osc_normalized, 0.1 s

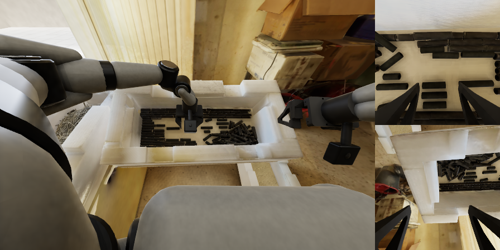R 325 -249 136, 56 3 -83, 1 100 5, 89. L 443 58 -14, 0 3 -100, -3 100 3, 60. Base. Camera 62 61 386, 70 0 -72, 1 -100 0

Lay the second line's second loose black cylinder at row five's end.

[0.000, 0.000, 0.000, 0.000, 0.000, 0.000, -0.98, 0.020, -0.017, 0.004, -0.003, -0.023, -0.004, -0.38, 0.000, 0.000, 0.000]
